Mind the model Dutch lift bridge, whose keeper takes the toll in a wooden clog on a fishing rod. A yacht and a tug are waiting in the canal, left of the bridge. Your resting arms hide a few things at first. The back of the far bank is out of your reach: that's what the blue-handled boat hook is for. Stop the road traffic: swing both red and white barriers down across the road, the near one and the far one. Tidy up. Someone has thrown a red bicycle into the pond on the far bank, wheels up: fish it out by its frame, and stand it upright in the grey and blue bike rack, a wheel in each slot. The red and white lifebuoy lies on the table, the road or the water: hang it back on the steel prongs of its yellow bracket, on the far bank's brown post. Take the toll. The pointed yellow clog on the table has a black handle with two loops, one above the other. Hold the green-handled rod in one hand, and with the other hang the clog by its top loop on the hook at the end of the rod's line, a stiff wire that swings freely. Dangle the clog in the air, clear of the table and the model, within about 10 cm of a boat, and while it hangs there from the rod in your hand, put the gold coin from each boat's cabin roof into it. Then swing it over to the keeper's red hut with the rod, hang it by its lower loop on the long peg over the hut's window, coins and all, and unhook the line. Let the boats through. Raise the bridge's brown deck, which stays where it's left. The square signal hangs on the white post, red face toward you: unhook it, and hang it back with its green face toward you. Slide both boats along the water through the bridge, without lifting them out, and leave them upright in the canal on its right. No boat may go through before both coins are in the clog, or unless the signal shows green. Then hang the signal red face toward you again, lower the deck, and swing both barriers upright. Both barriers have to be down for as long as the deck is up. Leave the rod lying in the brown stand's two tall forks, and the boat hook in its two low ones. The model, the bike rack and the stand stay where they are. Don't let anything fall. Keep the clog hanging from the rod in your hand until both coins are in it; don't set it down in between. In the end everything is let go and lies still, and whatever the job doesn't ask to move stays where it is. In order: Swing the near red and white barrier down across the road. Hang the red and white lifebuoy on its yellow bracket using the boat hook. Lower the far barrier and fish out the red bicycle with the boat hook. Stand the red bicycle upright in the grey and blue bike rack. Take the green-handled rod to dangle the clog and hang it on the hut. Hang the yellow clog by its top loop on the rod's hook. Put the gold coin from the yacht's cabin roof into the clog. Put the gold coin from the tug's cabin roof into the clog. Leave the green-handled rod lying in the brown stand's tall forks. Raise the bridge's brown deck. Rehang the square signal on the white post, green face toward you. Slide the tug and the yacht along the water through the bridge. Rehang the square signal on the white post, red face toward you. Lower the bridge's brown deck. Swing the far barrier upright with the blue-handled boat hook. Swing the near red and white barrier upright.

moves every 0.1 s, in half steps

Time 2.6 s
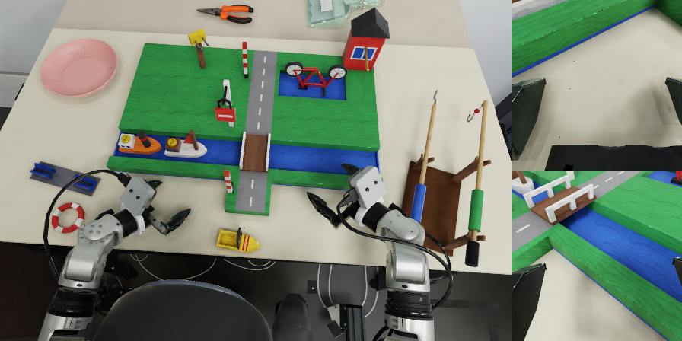C566 R534649315441532574578501562092e553635235 L456665310561549562574494433091e425640237

L510480499498504502460
L522460498499508506460
L540426498497514510460
L550404497497518514460
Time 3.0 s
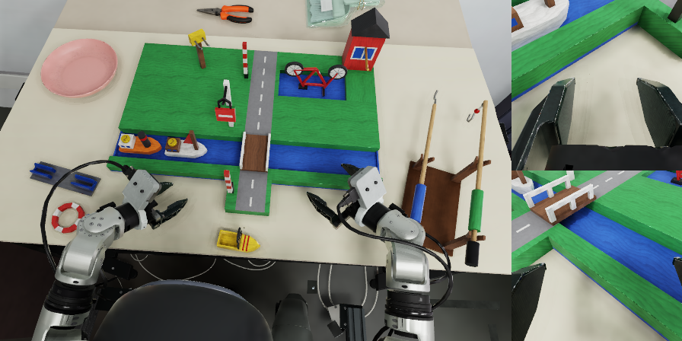C566 R534649315441532574578501562092e553635235 L459659310563551559570495429046e424639239

L556396494494520517460
L557400490492518517470
L563424491488516515488
L572450495486514518500
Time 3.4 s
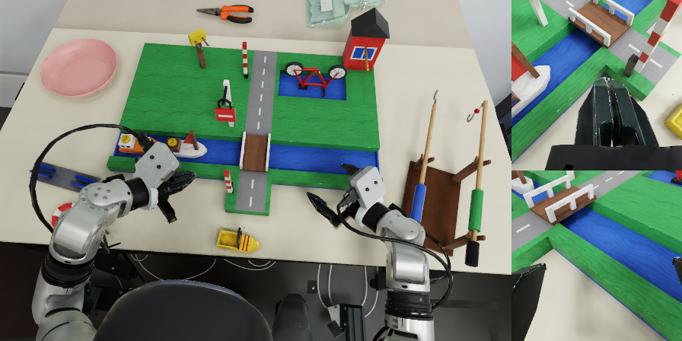C566 R534649315441532574578501562092e553635235 L472637311565558549560501420000e425632259

L564478499484510516500
L557494502485508514500
L530506501489504509500
L516506498492502503500
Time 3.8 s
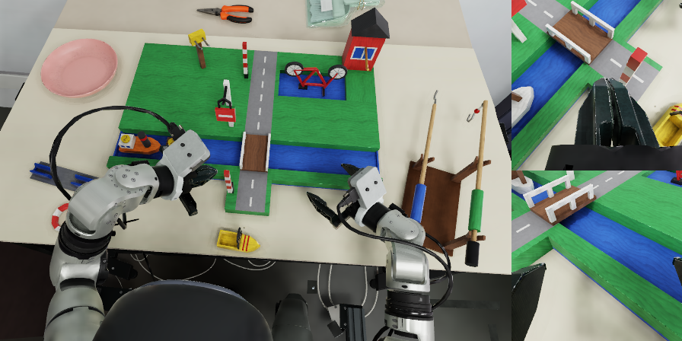C566 R534649315441532574578501562092e553635235 L480635311563566542556500417000e431627270

hold
L500496504
L500494504
L501494506
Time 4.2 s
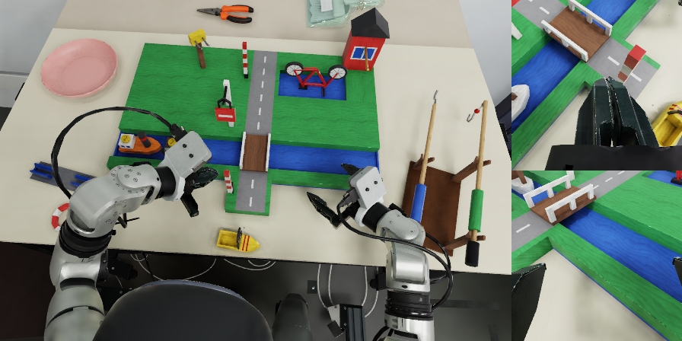C566 R534649315441532574578501562092e553635235 L481636311563566541556498417000e431627270

L500494504
L498496504
hold
hold
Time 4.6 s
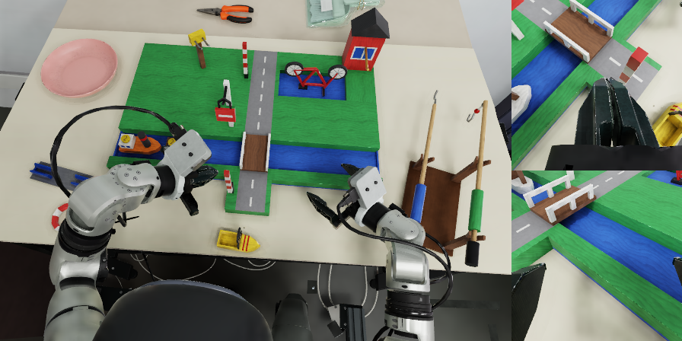C566 R534649315441532574578501562092e553635235 L481636311563566541556499417000e431627270

hold
hold
L518500500505506493500
L534500499511510487500
L552504497509510489500
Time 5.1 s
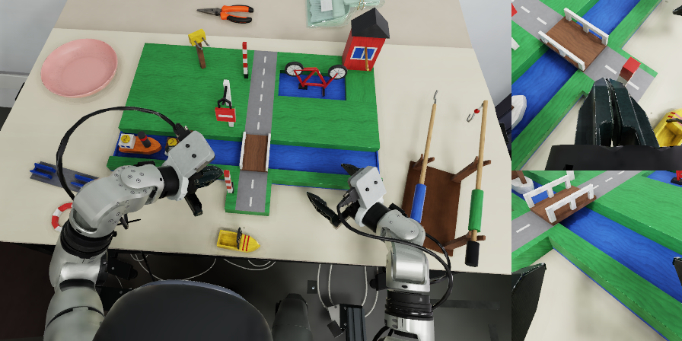C566 R534649315441532574578501562092e553635235 L484636311567562541554499416000e431627269

L560506498506508495500
L562516496e536508516
L554530494499500506500e533506513
L549542491495500507500
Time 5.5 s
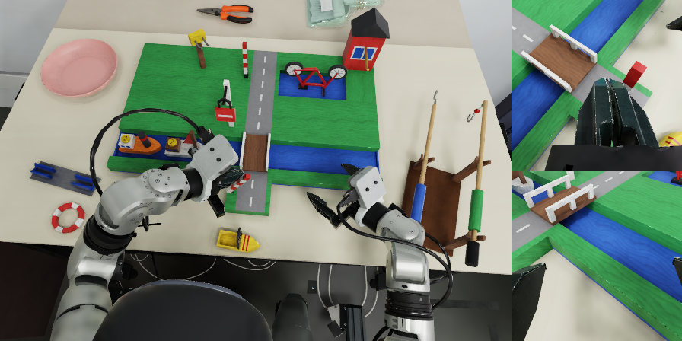C566 R534649315441532574578501562092e553635235 L494638312567561542552501415000e437629271

L551546489493500507500
L537548492495498507500
L526546495497498506500
L514544499499496506500
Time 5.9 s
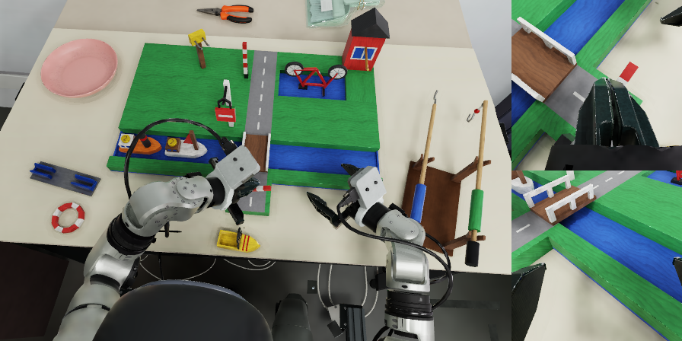C566 R534649315441532574578501562092e553635235 L500646310565564540553499415000e441632271

L512542499
L510528497e496502496
L506514497e494498499
L504506496
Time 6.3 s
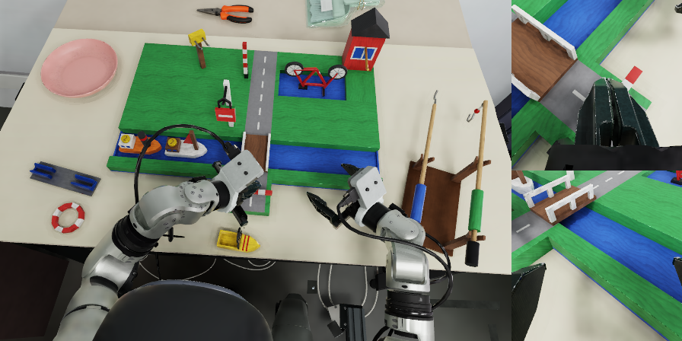C566 R534649315441532574578501562092e553635235 L501649311563565542555501416000e441633270

L505504491
L503504492
L503504492
L503504494
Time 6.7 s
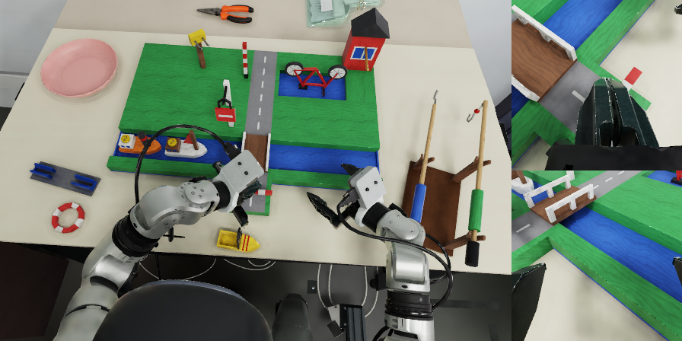C566 R534649315441532574578501562092e553635235 L501649311563565542555501416000e441633270

L501504494
L502504496
L502504496
L500504496
L500504498
L500504498
L500504498
hold
R506496499503508506460 L479478496500500498540
R514492499503514510460 L461452492502500496540
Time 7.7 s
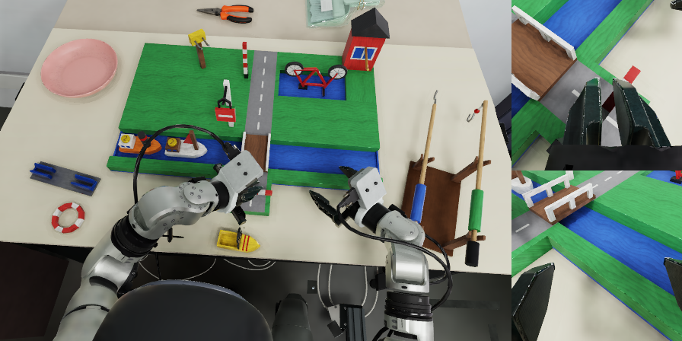C566 R534650315442531575579502561069e553635235 L499649309563566541554500416020e439632269

R522482498508524517467 L423436490503494494540
R526476499508528519486 L396420501511486489540
R530472497510532523495 L372440503511480489537e394468449
R534470497510534523500 L365456502511478491522e386458425
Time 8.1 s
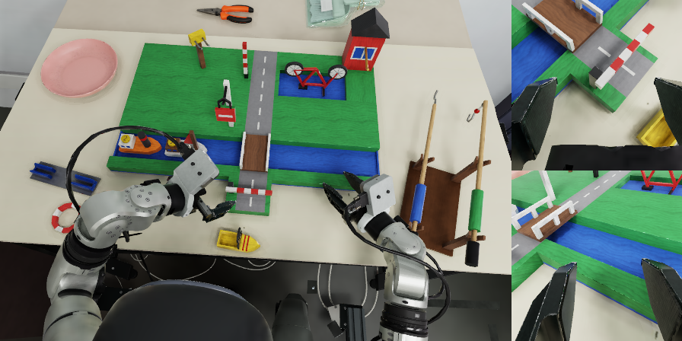C566 R538647315451523584587508549046e550638231 L483643307562566543558498419073e429630265

R538470494510538523500 L370466503511474491507
R542472494508540523500 L380462504515474488500
R549474491502542518500 L376464511519468490500
R557478486495542515500 L371468517524464496500
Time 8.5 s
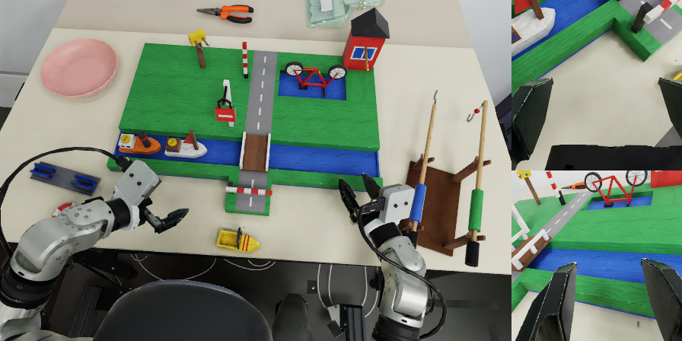C566 R547643313474515595595520523046e545641226 L458644303555565552572493431080e414625245

R562484482489540507500 L373472519526458497500
R564490477482538504500 L373478517526456501500
R566496475476536496500 L377486513524450502500
R568500473471534493500 L378492510522448504500
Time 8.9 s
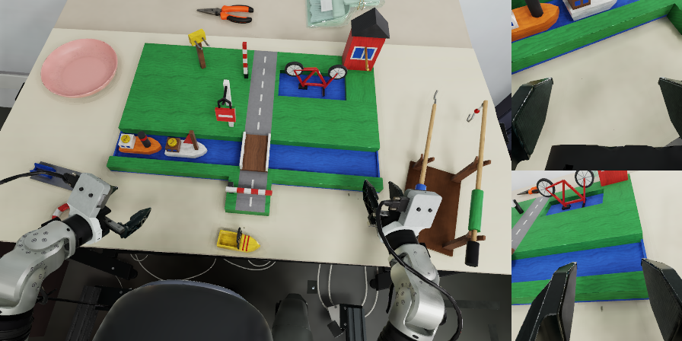C566 R559642310496525597598522498046e545641226 L439646302542561568587495451080e413626230

R568502475469530489500 L380500506521446504500
R566506473465526488500 L380506502521444506500
R562510474463524488500 L379510500519444506500
R559510472465522488500 L381512498517444506500
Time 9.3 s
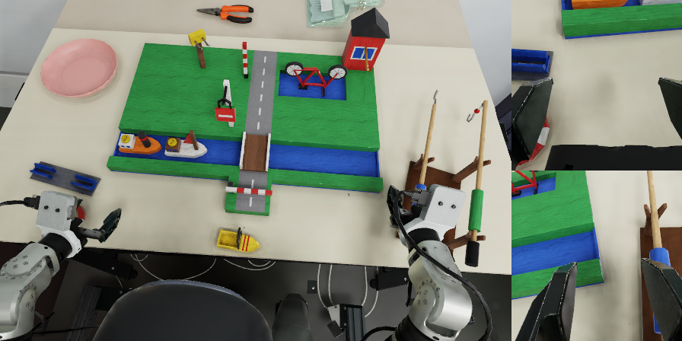C566 R570641306514542590597512479046e550638231 L422651300520556581598495480080e418630221

R554512474469520489500 L383512496515444509500
R550514475469520489500 L385514492513446509500
R540512480475516493500 L401510492511456509500
R534510482479514492500 L417504492509464507500
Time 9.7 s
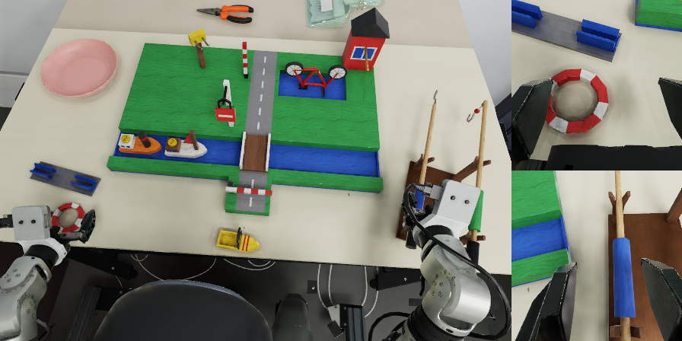C566 R577642303524554581595503470046e553635235 L407657299497553585600495507080e422634218

R525508487487508495500 L447494497509478507500
R513504493492504497500e512490497 L466486500507488507500
R508502497 L478482502507494509500
L480482502505494510500
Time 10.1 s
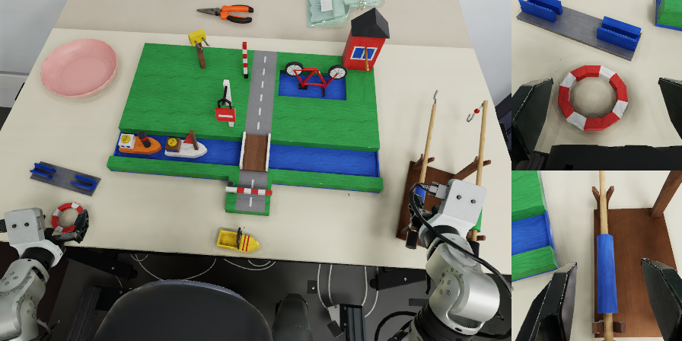C566 R580643301527557577594500467046e555633235 L404657298492552585599495512080e423635218

R498504500 L482482502505494510500
L484484502505496508500
L488486503505498506500
L492490501
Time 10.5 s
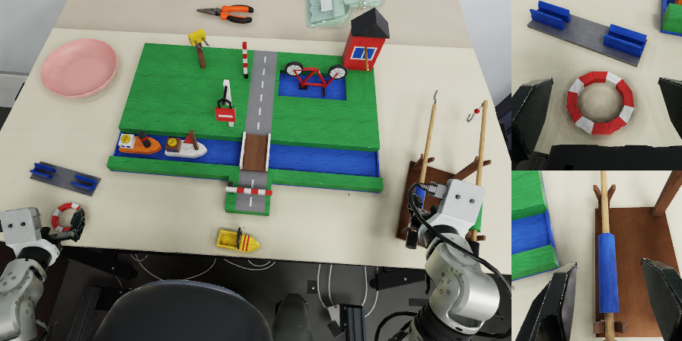C566 R580643301527557577594500467046e555633235 L402656298489550586599498514080e423635218

L494494501
hold
hold
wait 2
R505518510494502503500 L499518506
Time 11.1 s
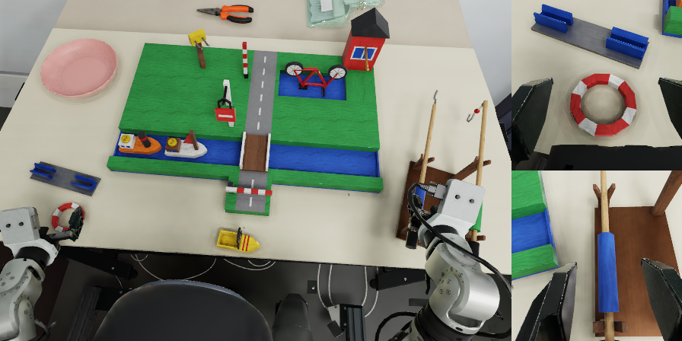C566 R579643301527558577594500467046e555633235 L401655299488549586599499514080e423635218

R508536519486502505500 L497538510
R513548525483504506500 L499548512
R515548527483504506500 L503548508
R510542521488502503500 L506538503
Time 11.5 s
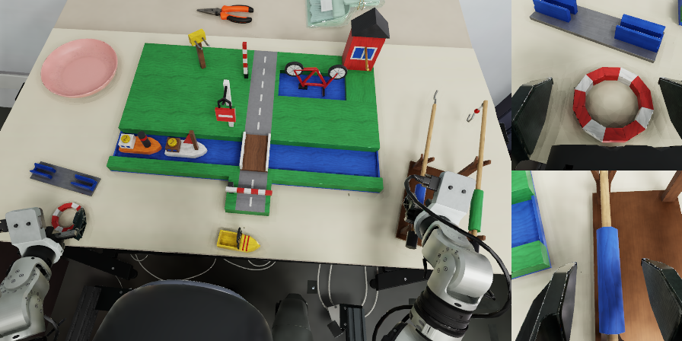C566 R581651305526566570594500466046e556632238 L400662300486549586599500516080e424636220

R510534517494502501500 L506534501
R507526513 L508522501
R507524513e506494495 L508512501
R505514510e508494495 L508506501
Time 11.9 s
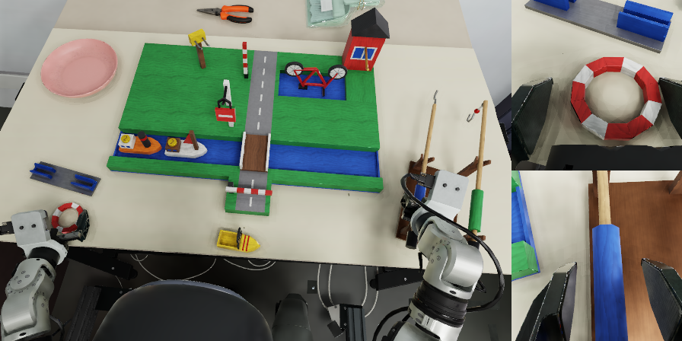C566 R582656307526568569594499465046e556631239 L400664300486549586599500516080e424637220

R499506508 L508504501
R497498506 L508504501
R500496504 L508504501
R500494504 L506504501
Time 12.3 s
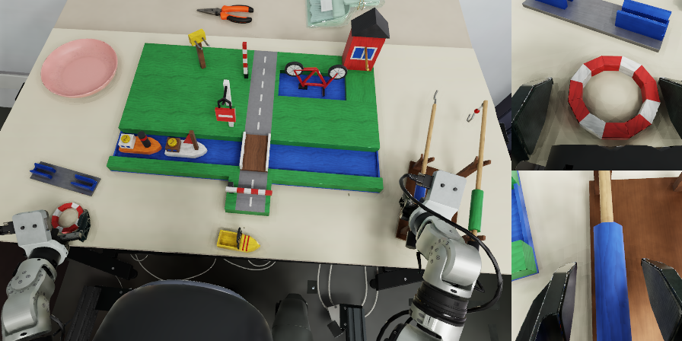C566 R582657307526568569594499465046e557631238 L400665300487549586599499515080e425637220

R500494504 L504502500
R498494502
R500494502
R500494502
hold
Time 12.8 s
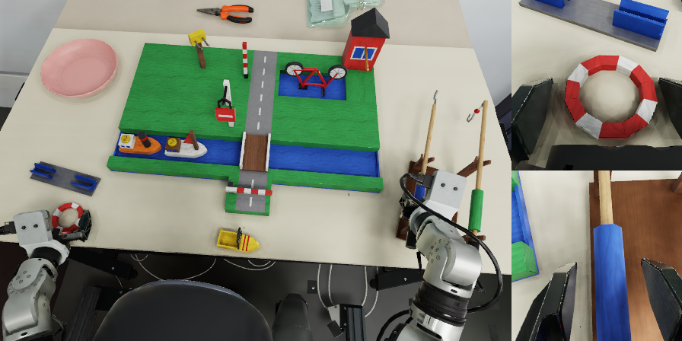C566 R582657307526567569594499465046e557631238 L401665300488550586599499515080e425637220

hold
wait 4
R500500500500500500460 L500500500500502500460
R500500500500500500460 L500500500500502500460
R500500500500500500468 L500500502500500500460
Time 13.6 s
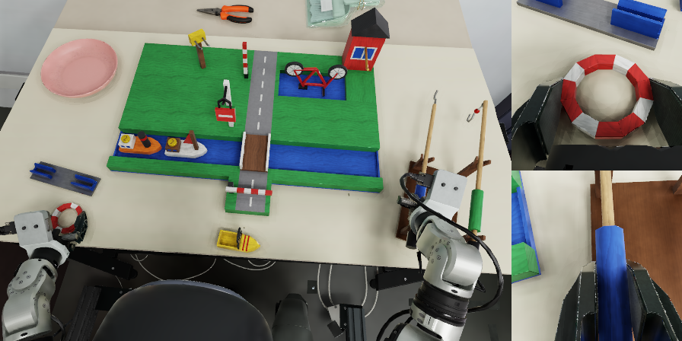C566 R582657308526567569594500465018e557631238 L401665300488549586599499514062e425637220

R500500500500500500483 L498500500500500502460
R500500500500500500483 L498500500500500502460
R500500500500500500483 L500500502500500500460
R500488500 L500476500
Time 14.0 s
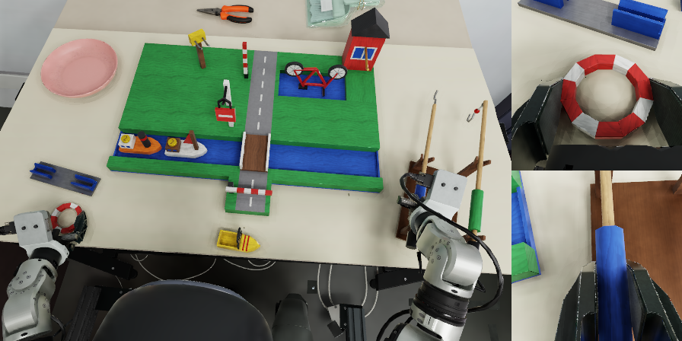C566 R582657308526567569594500465018e557631238 L401665300488549586599499514062e425637220

R500474500 L500454500
R498464500502498500490 L523428508505512506490
R496460500502496498490 L542420514507522511490
R488462497504492498490 L577424524512540521490
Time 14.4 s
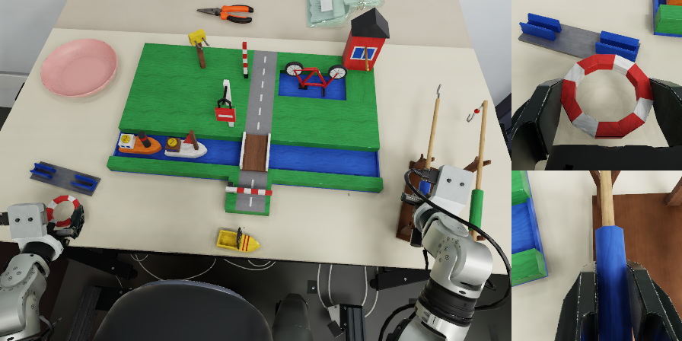C566 R582652308525567570594499466018e557629240 L404656301492549587600503508062e422634219

R481462496504490496490 L598430530517550526490
R465470492507482493490 L614438534519558530490
R454480487509476489490e512498459 L618440536519562532490
R444484486513470487490e512498442 L618442534520562534490
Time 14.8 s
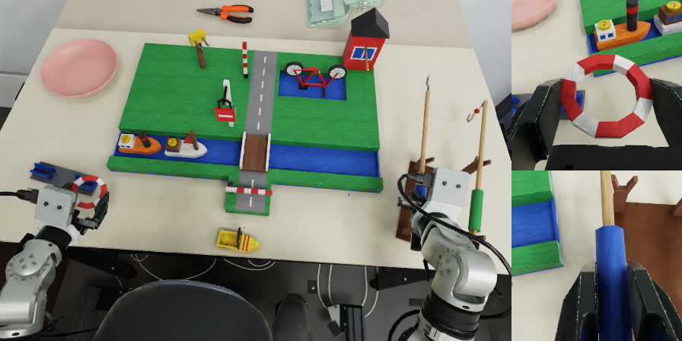C566 R577646305521563575597495477018e559629235 L423643308517539590594523473062e417630222

R435484491515466488490 L618442534520560534490
R430486487515462492490 L620450532520556538490
R435488478515460492490 L620458534520554540490
R445490472514460495490 L620472532519548546490
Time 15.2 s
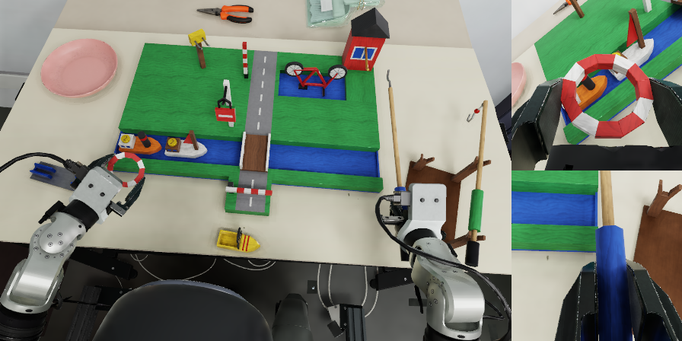C566 R566645301507557582600492498018e560628224 L444634315539535585571548448062e413626233

R453490469514462497490 L620482532519544550490
R462492464512464499490 L616496532522536556490
R468490459510464501490 L612508533522530558490
R473492456508464503490 L610518533522524560490
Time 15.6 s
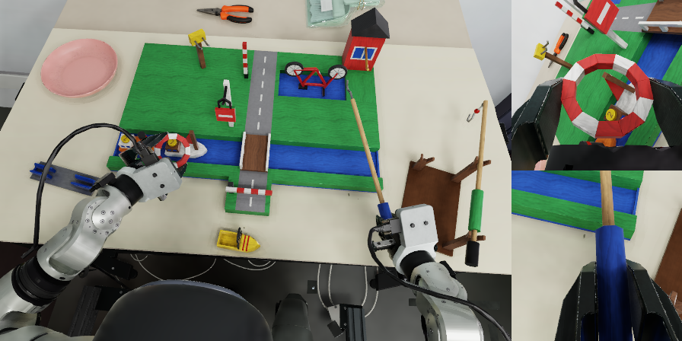C566 R558646294487554583598493520018e560624213 L465629321548536580537574444062e414621252

R477494454506464503490 L608524533522522562490
R481496454507466505490 L606526533523520564490
R485498451505466506490 L602528536523520566490
R489500453505468506490 L600524538527520566490
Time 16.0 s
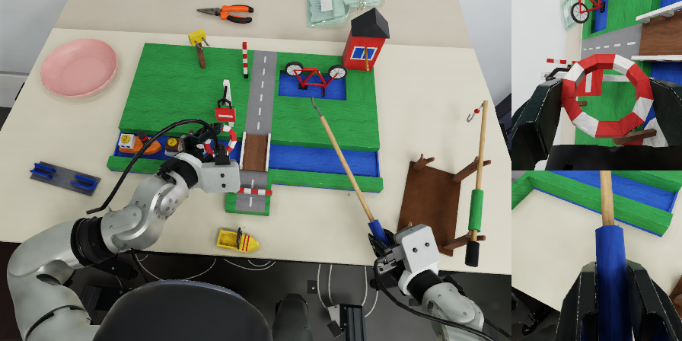C566 R553645286466550579591496541018e559620205 L486631327548541578499589454062e426617271

R489504451502470504490 L599518542529520565490
R492504457502476504490 L588512539526516558490
R494506460500480504490 L574506539525514552490
R497506468500484502490 L553500531520510536490
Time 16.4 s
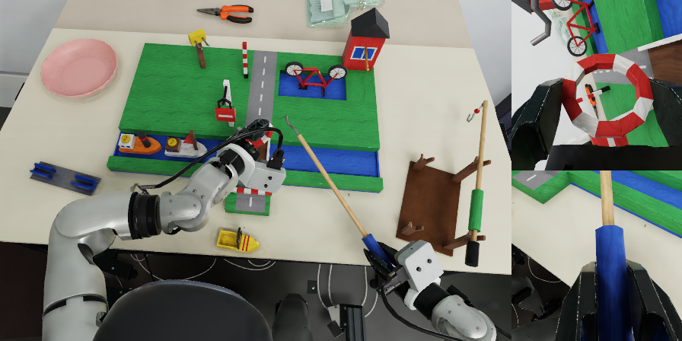C566 R549645280451547574583498556018e557618202 L502634332544546577464588468062e440612281

R499506470498486502490 L539492526517508526490
R504506479498492502490 L520486518511504513490
R507506485 L511480513511502505490
R503504490 L509476507508502499490
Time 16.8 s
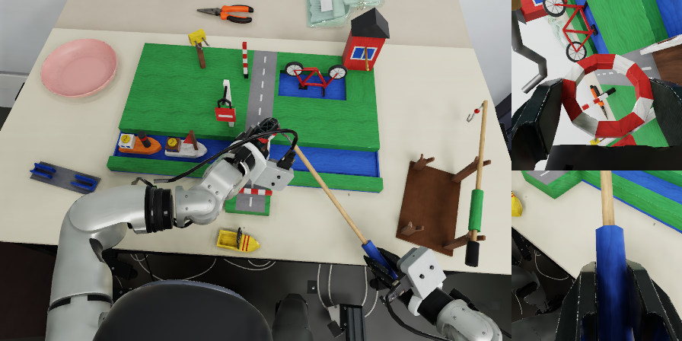C566 R549645278447546571580498560018e557618201 L504636334541548578456585471062e445610282

R503504492 L511474507508502497490
R503504492 L511474507508502497490
R503506492 L511474507508500497490
R503504494 L511476505508500497490
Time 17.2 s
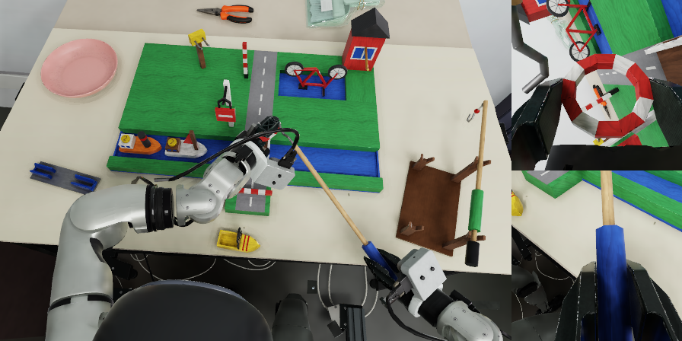C566 R549645278448546571580498560018e557618201 L505635334541546578456585473062e445610283

R504504496 L506482503
R502504496 L504488502
L504492502
L502496500
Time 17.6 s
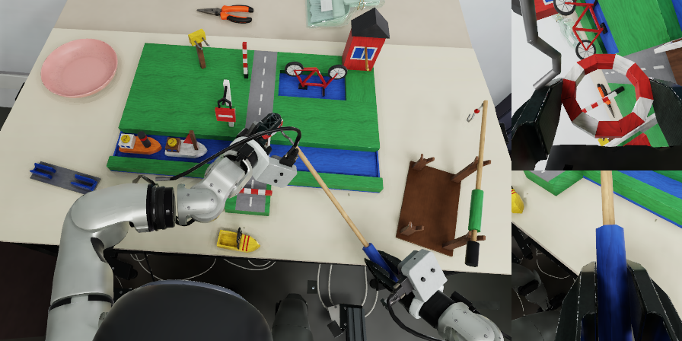C566 R549646277447547571580499560018e557618200 L506633335542544579456586475062e445610283

hold
hold
L500504498
L498504500
L498504500
L500504500
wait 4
R505502491495500494490
R510506483493500491490
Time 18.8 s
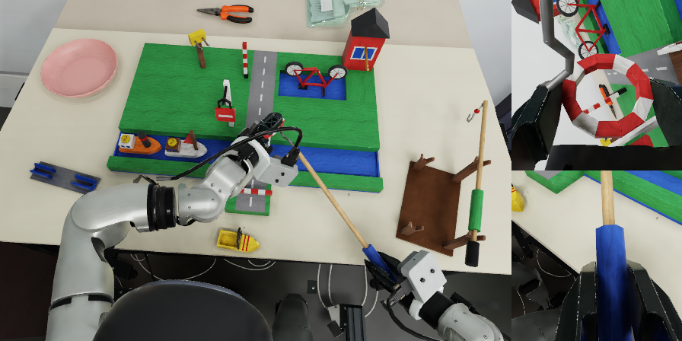C566 R549647276448549570580499560018e557617200 L506632334542544579456587476062e446610283

R500506498493500491490
R486502522497500492490 L496500500
R471502535 L496500500
R465504536 L496500500
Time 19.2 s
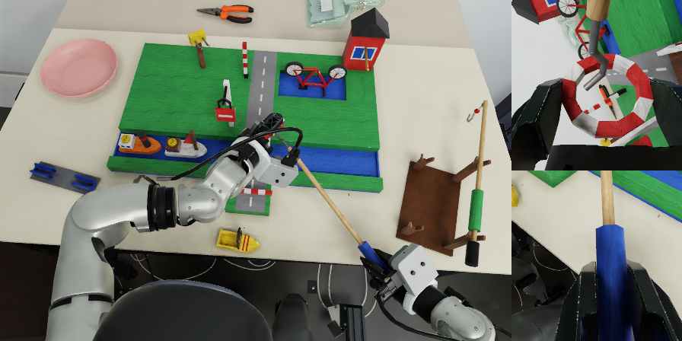C566 R547647279450552569580497560018e558617202 L506633334542544579456587476062e446610283

R471498529
R476490521
R487482511
R492476505
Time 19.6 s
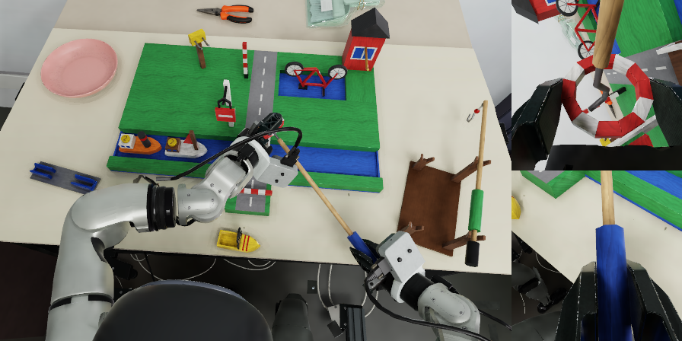C566 R544646282449553568580499560018e560617205 L506632334542544579456587475062e446610283

R498480502
R500486502
R500494502
R500496502
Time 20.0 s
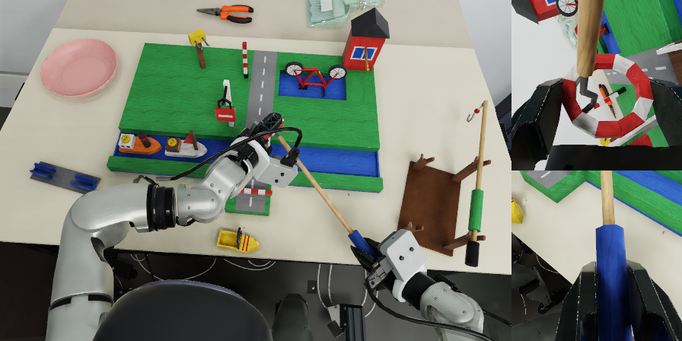C566 R543644282449553568580499560018e560617205 L506632334542544579456587475062e446610283

R500496502
R500496502
hold
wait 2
R500492502
